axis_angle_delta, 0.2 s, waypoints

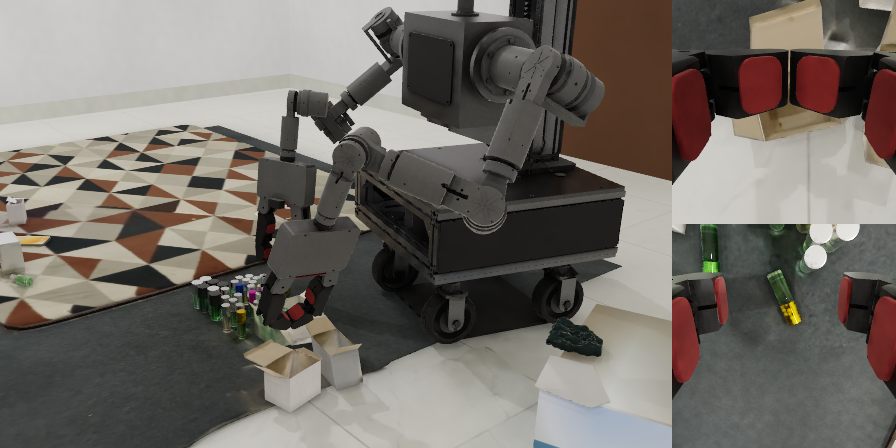R 419 -225 118, 12 9 -99, 53 -85 -1, 106. L 546 241 161, 22 -31 -92, -96 -24 -15, 1. Camera 941 1679 947, -32 -88 -34, -94 34 0

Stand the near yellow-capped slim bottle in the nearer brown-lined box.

right position: 0.0 0.0 -0.4; rotation: -0.87 0.30 -0.38 0.1; gripper: 10.6
left position: 0.0 0.0 0.0; rotation: 0.30 -0.88 0.38 0.1; gripper: 0.0
